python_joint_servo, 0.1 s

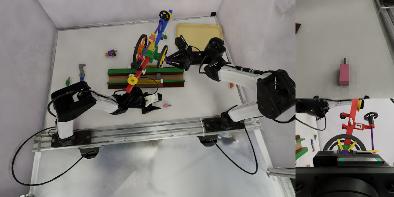R joints 25 82 39 45 -65 92, 252 -116 281, 0 100 2, 0 -2 100, 21. L joints -68 117 48 38 19 12, 136 -65 41, 2 -87 -50, -100 -1 -2, 44. Camera -145 5 885, 36 -2 -93, -9 -100 -2
right.servo_j([0.434, 1.424, 0.684, 0.794, -1.137, 1.614])
right.gripper.move(0.021)
left.servo_j([-1.184, 2.038, 0.834, 0.658, 0.324, 0.209])
left.gripper.move(0.044)

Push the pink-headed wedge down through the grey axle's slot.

right.gripper.move(0.000)
left.servo_j([-1.180, 2.039, 0.833, 0.651, 0.334, 0.216])
